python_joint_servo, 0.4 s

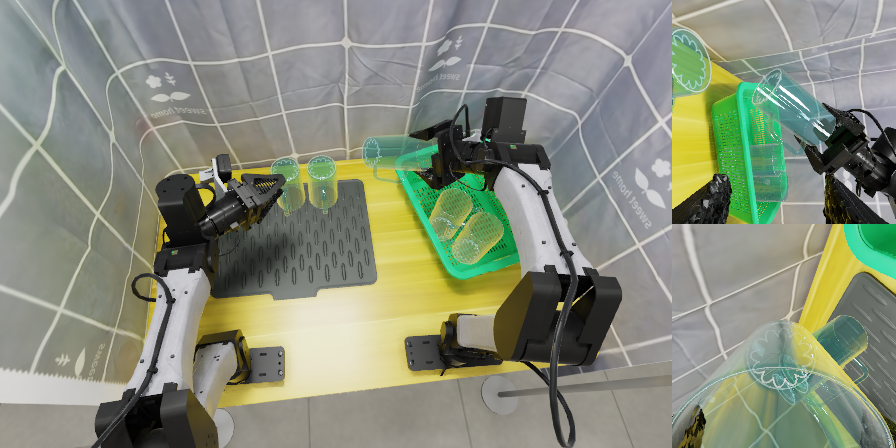R joints -8 79 66 -37 -40 70, 365 -172 240, 59 56 -59, -61 -17 -77, 74. L joints 5 56 34 3 55 -61, 291 113 259, 60 -78 -19, -6 -28 96, 47. Camera -93 28 839, 45 -3 -89, -7 -100 0
right.servo_j([-0.143, 1.373, 1.150, -0.642, -0.696, 1.222])
right.gripper.move(0.074)
left.servo_j([0.087, 0.970, 0.588, 0.051, 0.966, -1.069])
left.gripper.move(0.047)

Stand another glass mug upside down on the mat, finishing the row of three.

right.servo_j([0.000, 1.231, 1.013, -0.577, -1.002, 1.765])
right.gripper.move(0.060)
left.servo_j([-0.118, 0.708, 0.428, 0.187, 0.927, -1.820])
left.gripper.move(0.046)
